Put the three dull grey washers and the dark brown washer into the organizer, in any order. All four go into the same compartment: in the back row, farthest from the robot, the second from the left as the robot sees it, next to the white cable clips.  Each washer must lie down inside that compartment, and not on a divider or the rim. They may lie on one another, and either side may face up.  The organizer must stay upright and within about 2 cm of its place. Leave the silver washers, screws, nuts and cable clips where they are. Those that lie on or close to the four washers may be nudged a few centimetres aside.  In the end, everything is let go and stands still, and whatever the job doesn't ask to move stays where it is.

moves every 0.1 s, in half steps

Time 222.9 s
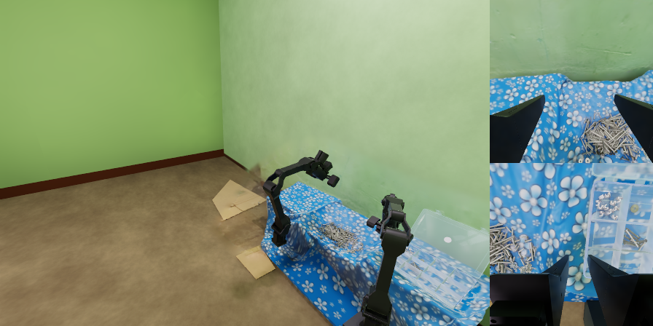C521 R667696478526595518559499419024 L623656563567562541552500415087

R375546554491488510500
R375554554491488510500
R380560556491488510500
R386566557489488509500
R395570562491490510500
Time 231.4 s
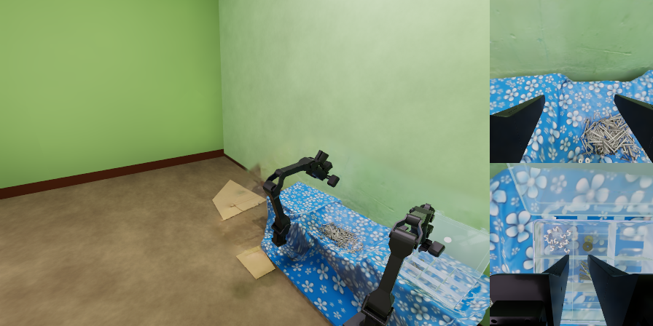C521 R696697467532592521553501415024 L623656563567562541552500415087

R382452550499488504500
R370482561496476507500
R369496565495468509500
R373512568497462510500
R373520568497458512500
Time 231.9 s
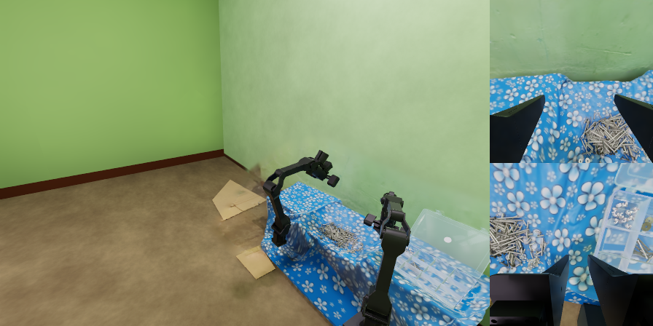C521 R665693483521594526572503431024 L623656563567562541552500415087

R377532569494454513500
R378534571494452513500
R379542574496450515500
R382546573496452515500
R384552573496452513500
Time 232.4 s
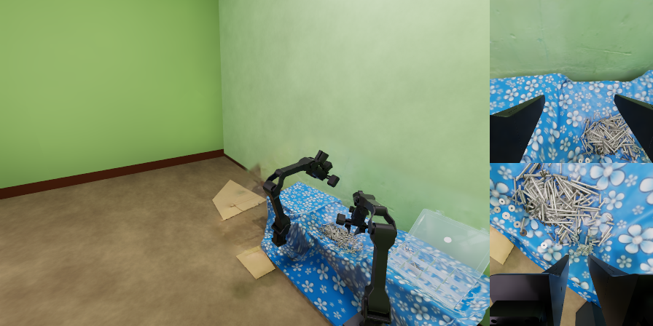C521 R635703501498597526593511466024 L623656563567562541552500415087

R389554577495454511500
R397558577497458512500
R404558575497462512500
R424554562497470510500
R440548552498476506500
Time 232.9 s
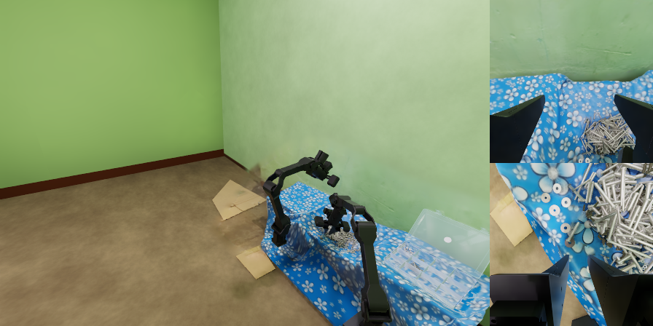C521 R612718518481596519598520497024 L623656563567562541552500415087

R465534536499488502500
R478526525
R492512512
R498506501
hold
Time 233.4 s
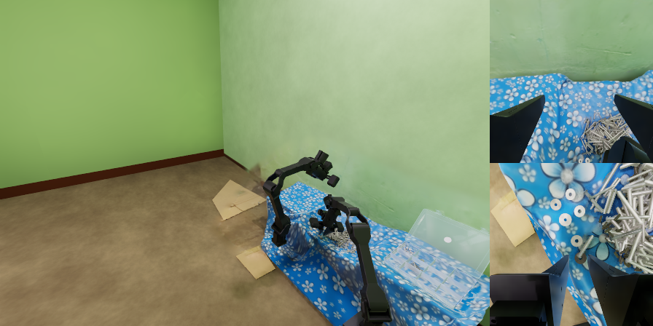C521 R608722522480596518598520501024 L623656563567562541552500415087

hold
hold
hold
R502514499499502502500
R504524501
R502528501
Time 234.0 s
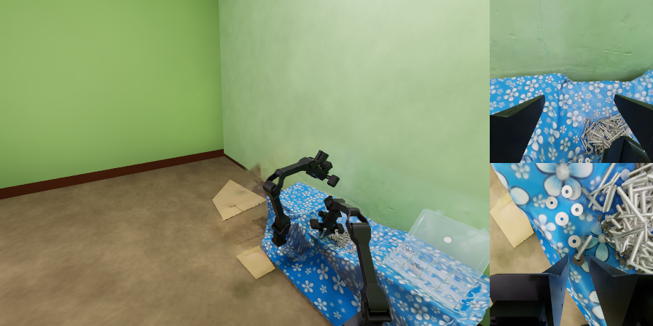C521 R608725522480596518598521500024 L623656563567562541552500415087

R500522500
R500516500
R500514500
R499512498
R499512498
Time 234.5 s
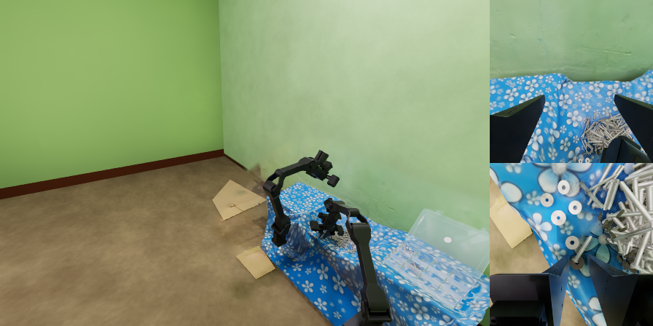C521 R608728522480596519598521500024 L623656563567562541552500415087

R501510498498500501491
R501508498498500501491
R499510498
R497508497
R499508498
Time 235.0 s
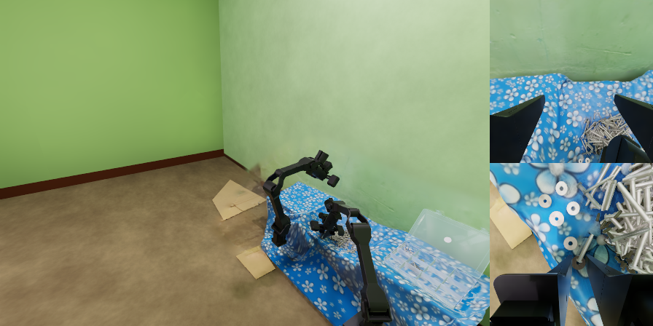C521 R609728523479596519598521500016 L623656563567562541552500415087

R499508498
R497498495
R496486493
R498484479
R500482471
R510478459
R516470452
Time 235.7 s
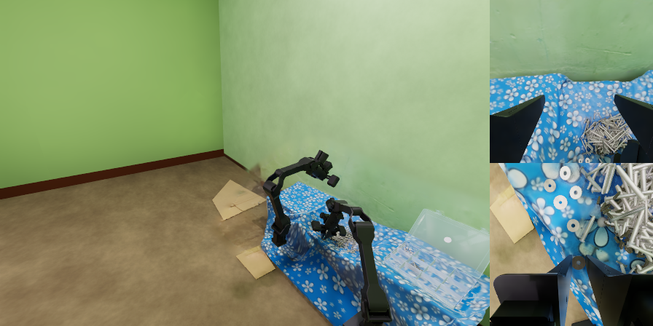C521 R609724517479596518598521500016 L623656563567562541552500415087

R511482470
R502494492
hold
hold
hold
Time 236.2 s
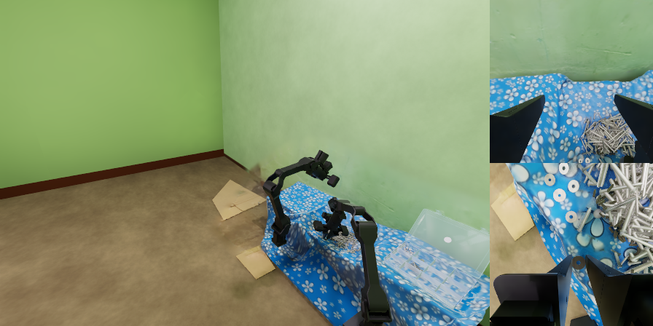C521 R610721513479596518598521500016 L623656563567562541552500415087

hold
R513488489500500500495
R521478477500500500495
R554458457501508498495
R578444445501516496509
R601440435502526492500
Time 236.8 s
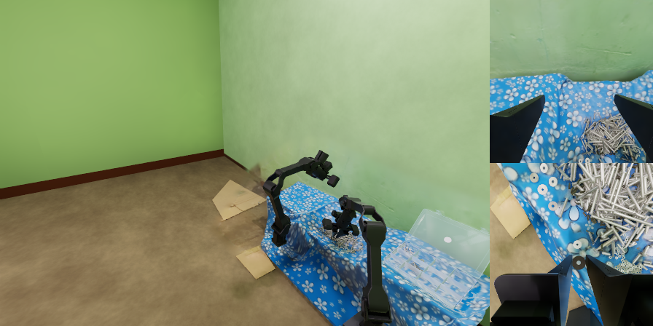C521 R619713506480596520598521495016 L623656563567562541552500415087

R610442434503532490500
R616446435504540487500
R618450436504544487500
R619454438504548487500
R623456439504548487500
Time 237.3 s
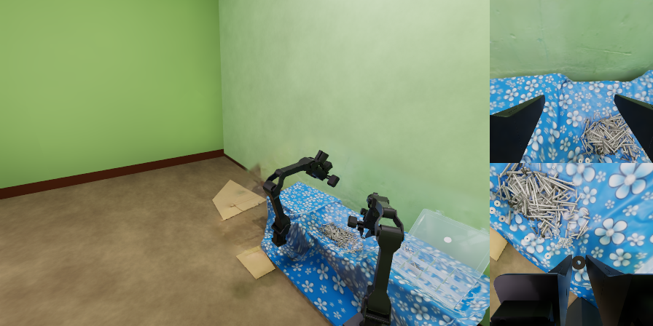C521 R651699489501596527591510459016 L623656563567562541552500415087

R626464438504550487500
R628468438504550485500
R630474439504548485500
R631478441504546487500
R632494444503540488500
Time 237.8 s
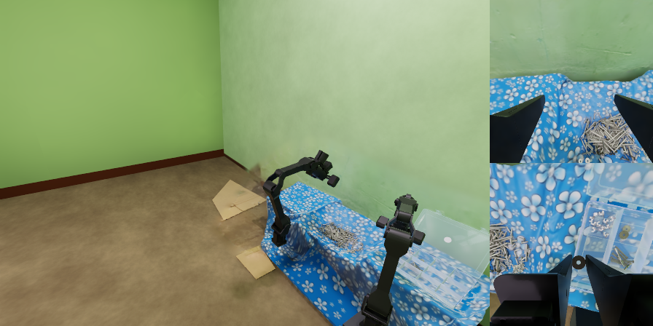C521 R683692474523594525567503426016 L623656563567562541552500415087

R632504446503536488500
R621528455502528492500
R615544462502522492500
R582560475501510496500
R555564489
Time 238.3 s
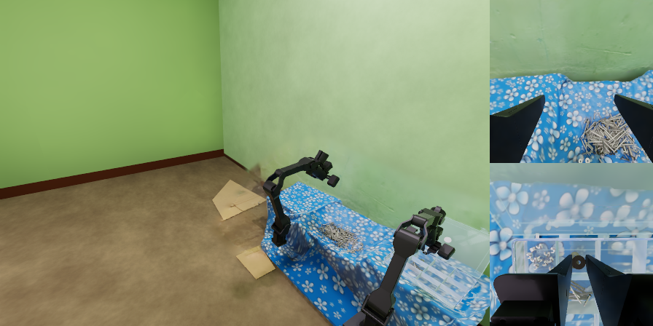C521 R710702465534592520551500414016 L623656563567562541552500415087

R526552497
R513538499
R504520501
R501512502
R499504502500500500514
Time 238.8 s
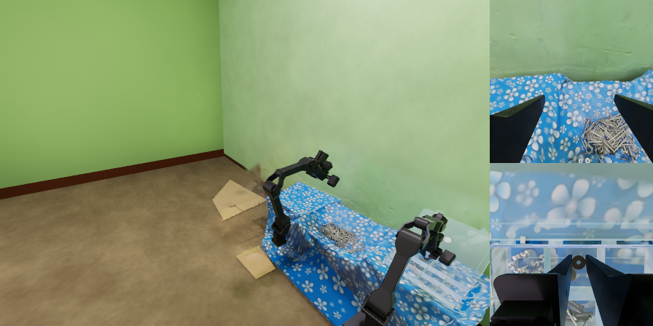C521 R712709464533592521552500414019 L623656563567562541552500415087

R498502499500500500507
hold
R500500500500500500495
hold
hold
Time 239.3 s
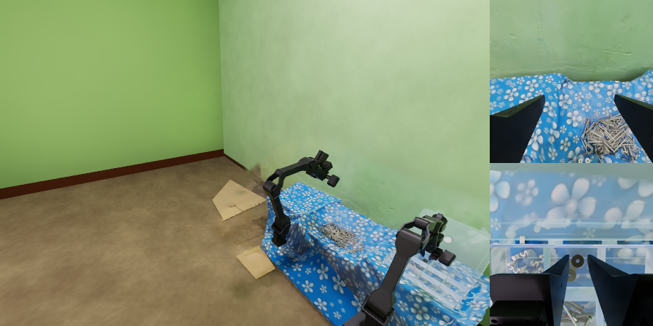C521 R712709464533592521552500414023 L623656563567562541552500415087

hold
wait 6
R494482498
R490464499
R460436509
R434418521
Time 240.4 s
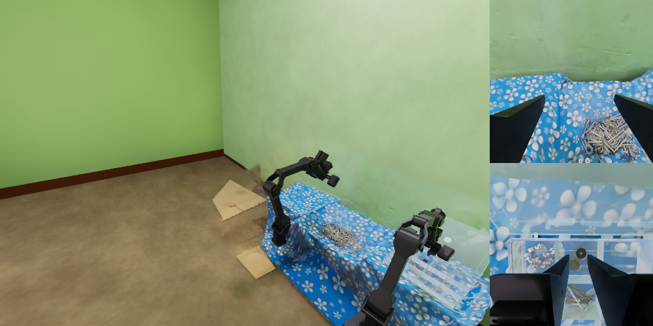C521 R707700466533592521552501415023 L623656563567562541552500415087

R404432537499494502500
R388452549501488502500
R376480563501474504500
R376494565500464506500
R375508567498454508500
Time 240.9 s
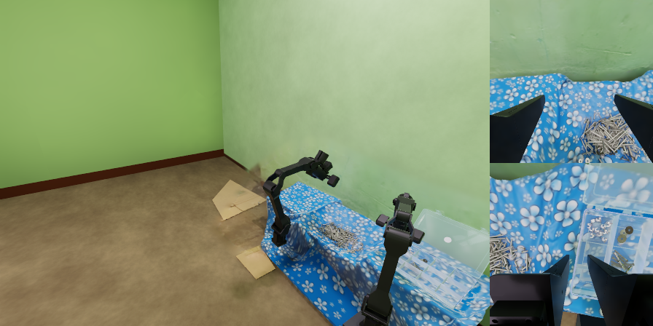C521 R678692480525593527568503427023 L623656563567562541552500415087

R377514569499448510500
R378522571499442510500
R380528572499440510500
R382534573499438510500
R384536573501436511500
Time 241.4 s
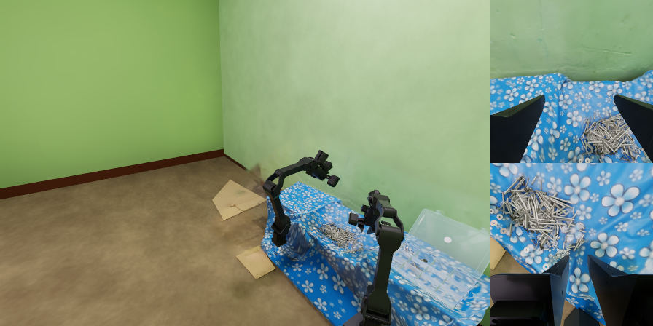C521 R649698497501594533595510469023 L623656563567562541552500415087

R386542574499436512500
R388542574499438510500
R389548575499440510500
R391552575499442510500
R403556572499450510500
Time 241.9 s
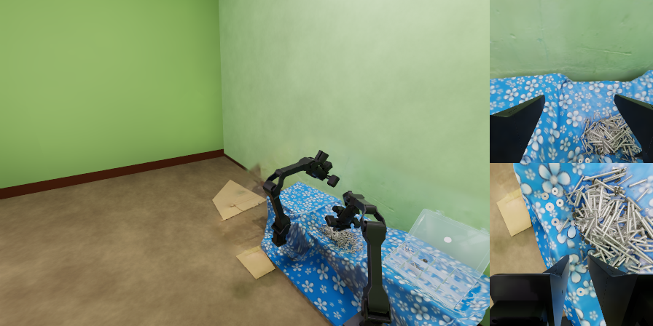C521 R621711516476593526596520520023 L623656563567562541552500415087

R408556569500454508500
R429552559500466506500
R444544551501474504500
R467532536501488502500
R480520526
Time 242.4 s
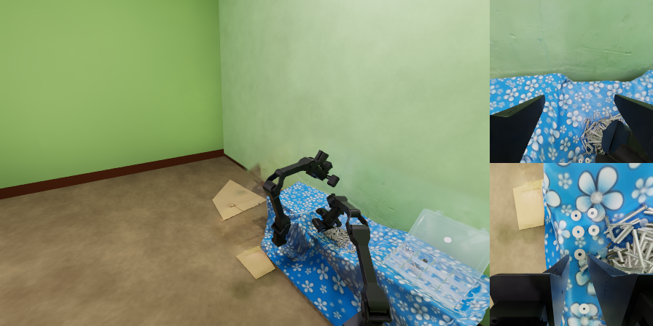C521 R607722528466592519588524542023 L623656563567562541552500415087

R490510512
R498502506
hold
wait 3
R500510500
R502522501499500502500
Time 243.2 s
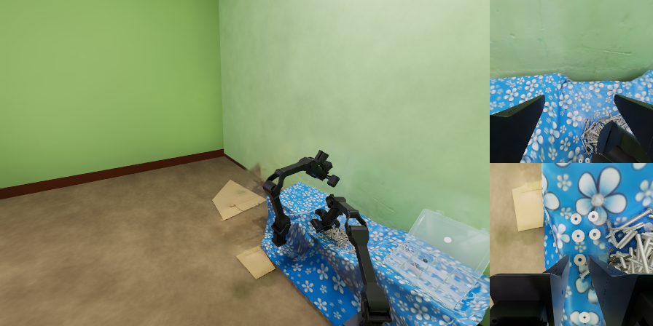C521 R606724529466592519588524542023 L623656563567562541552500415087

R500524500
R500518500
R500514500
R500512500
R501512498
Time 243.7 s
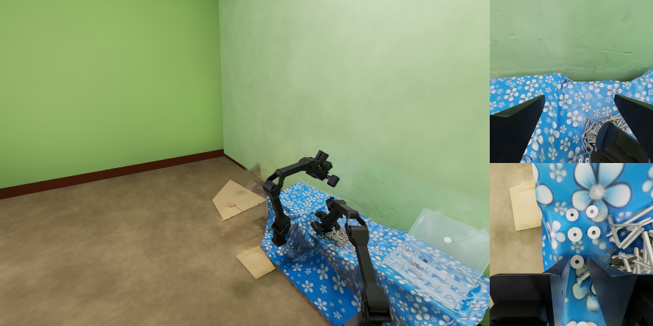C521 R606728529465592519588524541023 L623656563567562541552500415087

R500508500
R500508500498500499491
R500506500498500499491
R498506499
R501506498
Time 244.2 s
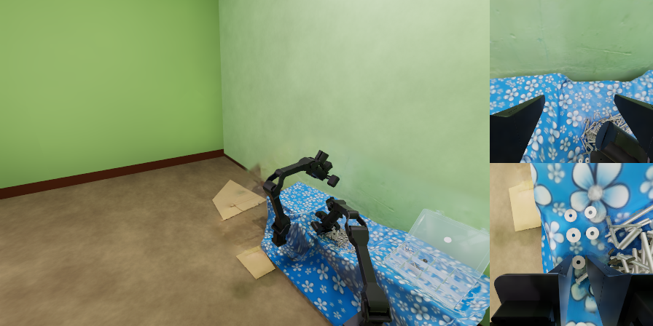C521 R607728530466592520588524541016 L623656563567562541552500415087

R501506498
R499506498
R499494498
R499478498
R500466494
R504454493
R504470495
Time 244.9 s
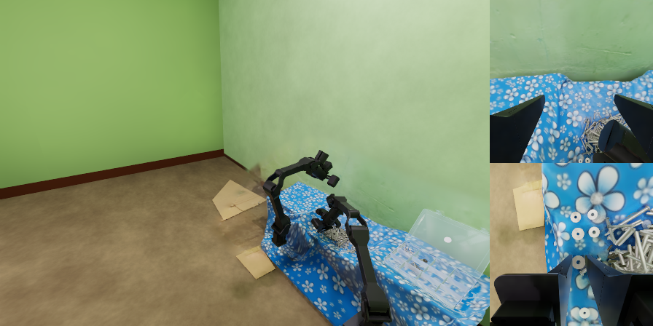C521 R607722529466592519588525541016 L623656563567562541552500415087

R503490497
hold
hold
hold
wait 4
R512488489500500500495
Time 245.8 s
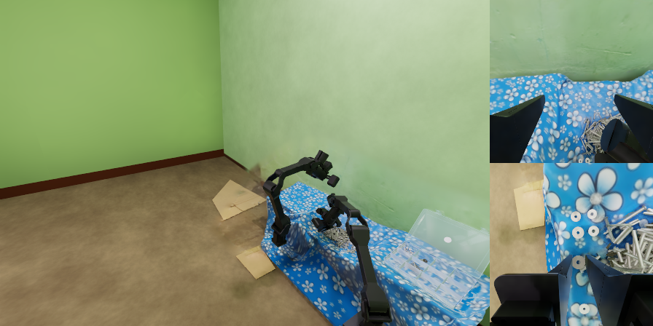C521 R607721528466592518588525541016 L623656563567562541552500415087

R524476475500500500495
R553458451501512498495
R579444433501524496509
R600442420500538494500
R610442421501546490500
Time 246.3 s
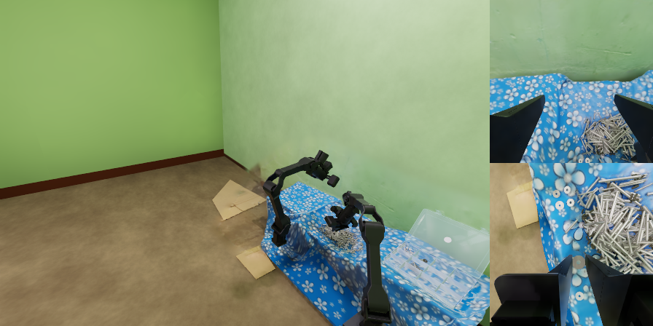C521 R624709513473593525595521525015 L623656563567562541552500415087

R614448420501556490500
R617452419501562490500
R619458417501568488500
R621462418499570487500
R623466418499570487500
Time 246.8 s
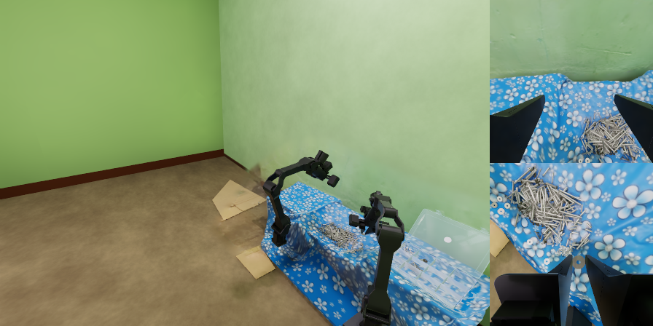C521 R650698495496594533596512476016 L623656563567562541552500415087

R623468418501570488500
R625478417501566488500
R627482419499564487500
R626496421499558489500
R629504420501552490500
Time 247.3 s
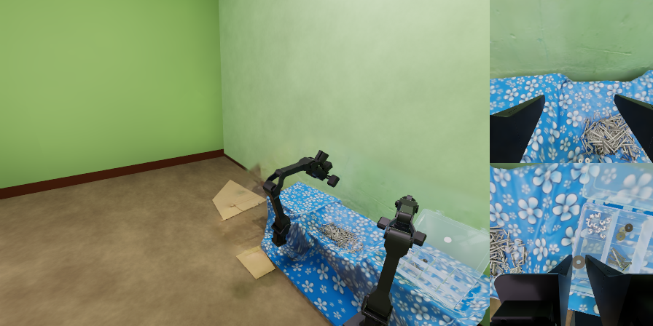C521 R684693473526593526566503425016 L623656563567562541552500415087

R622526429500538492500
R616546437499530496500
R585562457499516498500
R558568477
R529558494
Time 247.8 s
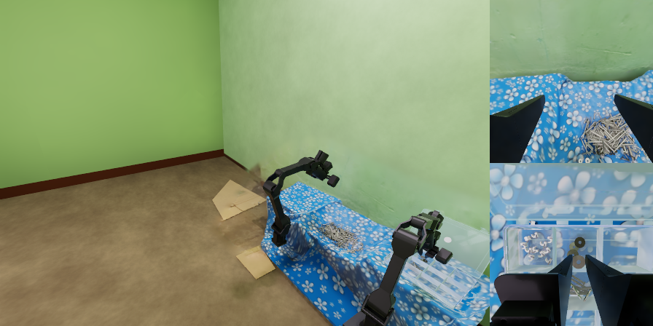C521 R706706462533592520552500415016 L623656563567562541552500415087

R515540498
R506520502
R502510501
R502504501500500500514
R500502500500500500508
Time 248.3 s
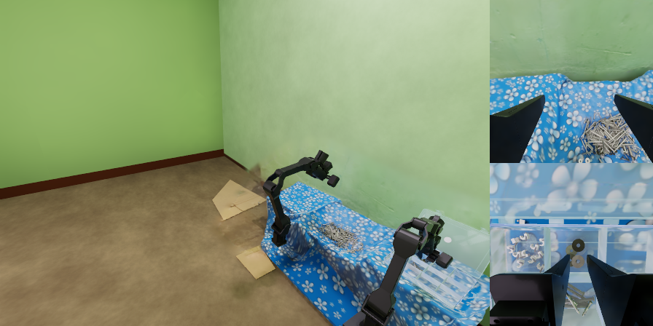C521 R707710462533592520552500415021 L623656563567562541552500415087

hold
R502500501502500501495
R502500501502500501505
hold
hold
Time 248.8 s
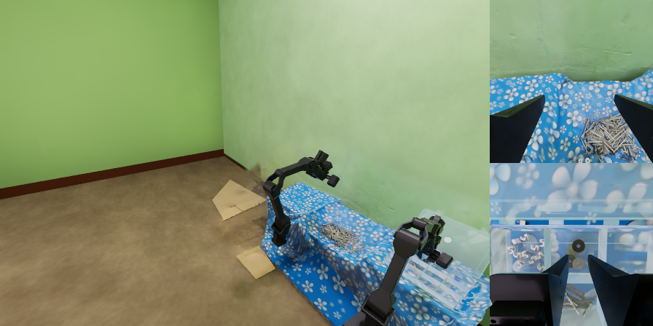C521 R707710462533592521552501415024 L623656563567562541552500415087

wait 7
R496484499
R493470496
R482444491
R470424487
R466426482
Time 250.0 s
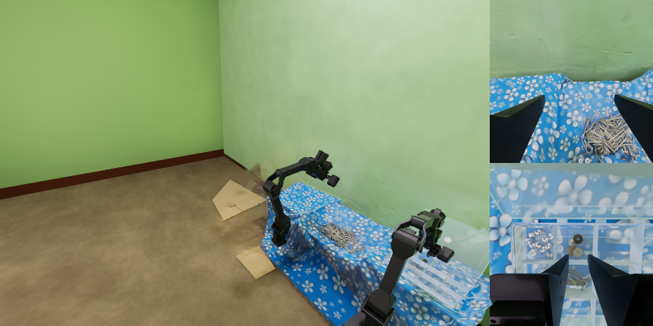C521 R703698460533592522552501415024 L623656563567562541552500415087

R464442479
R471466484
R480478488
R491492493
R496498499
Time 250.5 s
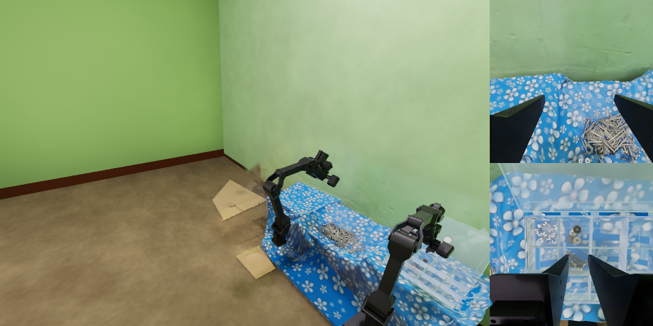C521 R698691457533592522552501415024 L623656563567562541552500415087

hold
hold
hold
hold
hold
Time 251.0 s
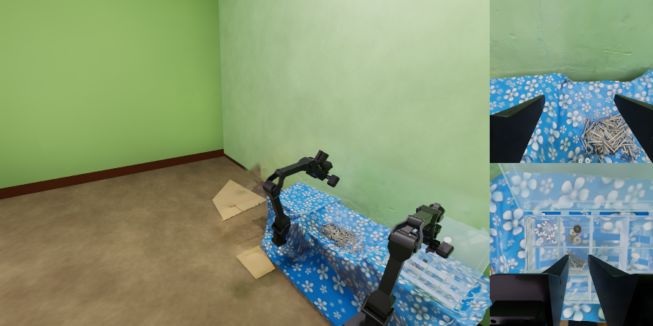C521 R698691457533592522552501415024 L623656563567562541552500415087

hold
hold
hold
hold
hold
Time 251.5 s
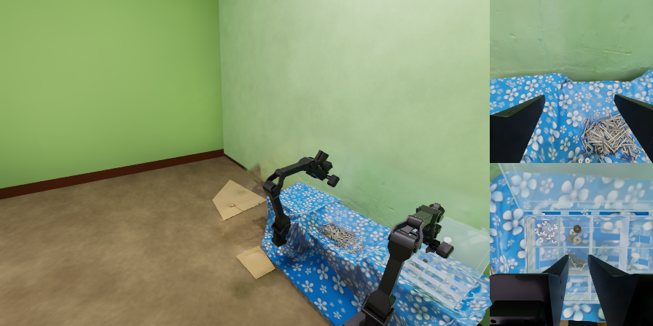C521 R698691457533592522552501415024 L623656563567562541552500415087

hold
hold
hold
hold
hold
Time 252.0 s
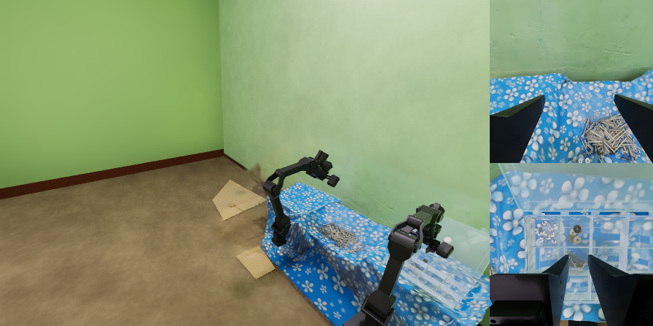C521 R698691457533592522552501415024 L623656563567562541552500415087

done
